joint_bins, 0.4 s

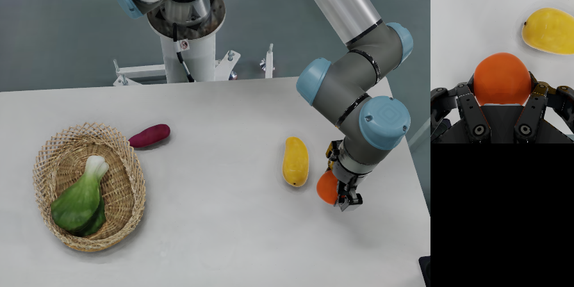R joints 154 -124 -81 -65 89 124, 427 561 80, 0 0 -100, -87 -49 0, 71. Camera 845 447 956, -42 -17 -89, -39 92 1

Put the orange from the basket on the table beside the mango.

128 122 123 138 128 128 89
